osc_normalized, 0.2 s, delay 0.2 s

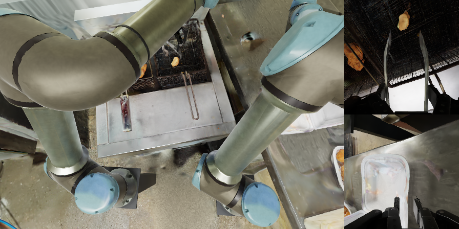R 485 -466 86, -63 -11 -77, 76 14 -63, 25. L 584 55 185, -33 8 -94, -22 -97 -1, 69. Camera 75 0 759, 33 5 -94, 5 -100 -3

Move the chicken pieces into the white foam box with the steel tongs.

[-0.002, -0.004, -0.004, 0.000, 0.000, 0.000, 0.42, 0.002, 0.001, 0.003, 0.000, 0.000, 0.000, -0.57]
